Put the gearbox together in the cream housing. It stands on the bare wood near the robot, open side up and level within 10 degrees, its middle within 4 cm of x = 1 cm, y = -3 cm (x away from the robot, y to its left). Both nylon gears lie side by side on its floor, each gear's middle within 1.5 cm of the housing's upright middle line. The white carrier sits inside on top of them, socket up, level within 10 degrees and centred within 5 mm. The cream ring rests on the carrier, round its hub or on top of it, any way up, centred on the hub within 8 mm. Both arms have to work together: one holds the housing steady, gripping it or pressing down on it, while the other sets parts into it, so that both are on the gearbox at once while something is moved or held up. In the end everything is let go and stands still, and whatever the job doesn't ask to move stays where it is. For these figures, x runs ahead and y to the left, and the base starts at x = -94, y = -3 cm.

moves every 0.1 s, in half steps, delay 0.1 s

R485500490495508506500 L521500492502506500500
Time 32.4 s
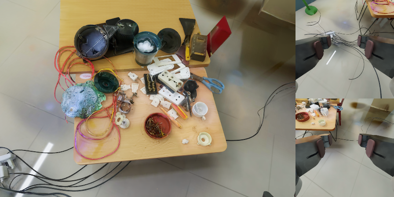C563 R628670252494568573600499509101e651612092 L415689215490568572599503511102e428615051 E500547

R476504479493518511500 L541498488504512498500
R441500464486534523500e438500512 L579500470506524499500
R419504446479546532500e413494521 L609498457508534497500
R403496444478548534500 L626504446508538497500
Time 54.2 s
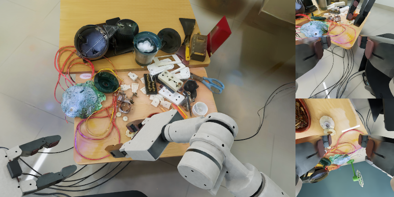C563 R498689301460590515437485423101e590608226 L451685283570555546555500417102e321590178 E500547

R501482554484502458500
R507492567481502446500
R506492559486500454500
R512496541489500467500
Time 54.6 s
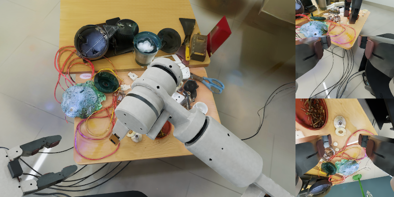C563 R500688312492600504434498425101e570596248 L451685283570555547555500417102e321590178 E500547

R512504515494502483500e467446549
R512506499e514484524
R517510494
R511510495
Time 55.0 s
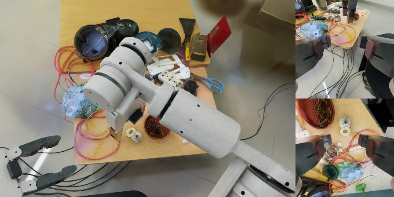C563 R504690313500600501433501426101e563588257 L450685283570555547556500417102e321590177 E500547

R504506496
R502504496e513492513
Re512490515
R506500505
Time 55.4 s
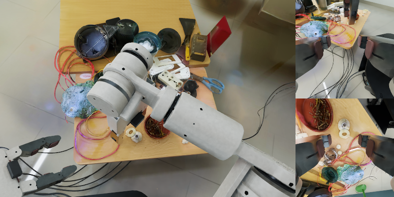C563 R504691311500600500433500426101e565588258 L451685283570555547556500417102e321590177 E500547

hold
hold
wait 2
R500500498500500498460
R502502500500500498460
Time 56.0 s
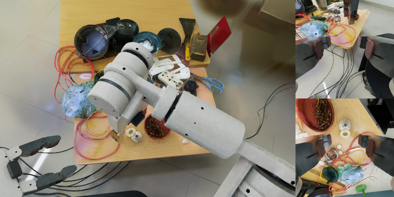C563 R504691312500600501433501426050e566588258 L451685283570555547556500417102e321590177 E500547

R500504498500498500507
R502506498e515494512
R504514496e517494512
R512518499500498498500
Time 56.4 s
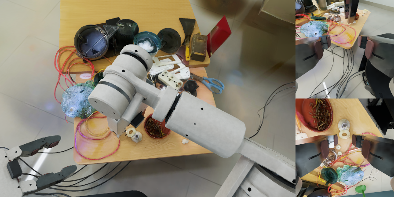C563 R504693311500600501433501425058e567588259 L451685283570555547556500417102e321590177 E500547

R509522495500496500500
R507522495500496500506
R509522493
R505516494
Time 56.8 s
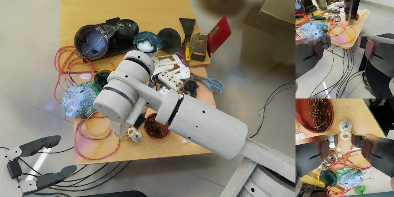C563 R505697310500600501435500424056e569588259 L451685283570555547555500417102e321590177 E500547

R504510496500500498496e511494509
R504506500500500498492e511490513
R506504503
hold
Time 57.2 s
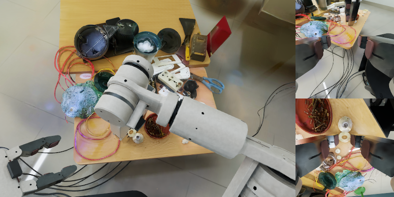C563 R505698310500600501435501424050e570587260 L451685283570555547555500417102e321590177 E500547

R502500500500500500493
R502502500500500500493
R502502500500500500506
Re505494509
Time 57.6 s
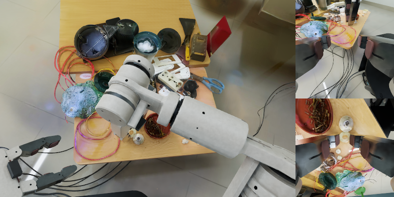C563 R506698310500600501435501424043e571587260 L451685283570555546555500417102e321590177 E500547

Re505494509
hold
R500494500
R500490500
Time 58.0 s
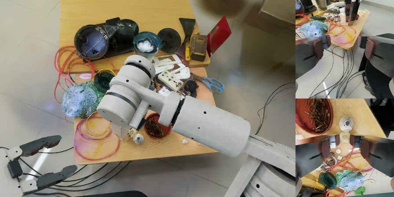C563 R506698310500600501435501424043e572586261 L451685283570555546555500417102e321590178 E500547

R500478502
R498466502
R498466500502488502500
R502472498502478504500
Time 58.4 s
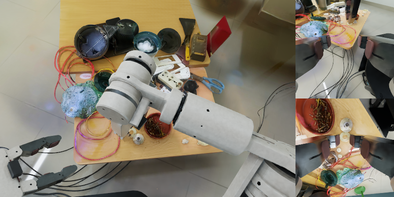C563 R506693310500600501438501422043e574586262 L451685283570555546555500417102e321590178 E500547

R509484495501462506500e545498511
R511492491503450508500e558504506
R519496490505442509500
R517496488505436511500
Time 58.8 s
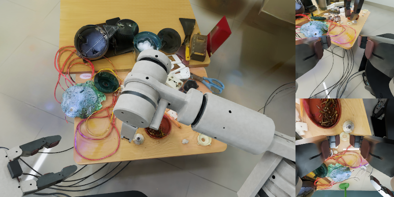C563 R507689309493600502470500405043e584586263 L451685283570555546555500417102e321590178 E500547

R517502488503448508500
R519506488503462506500
R515510489502480504500
R513512491500494500500
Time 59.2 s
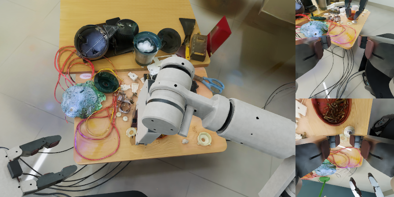C563 R510690306487599502499502400043e593587263 L451685283570555546555500417102e321590178 E500547

R507510491
R505510492
R504508496
R504504498
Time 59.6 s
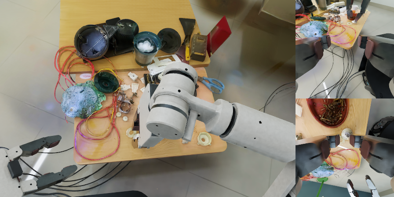C563 R511692304488599501500501400043e595588262 L451685283570555546555500417102e321590178 E500547

hold
Re497506494
Re497506494
hold
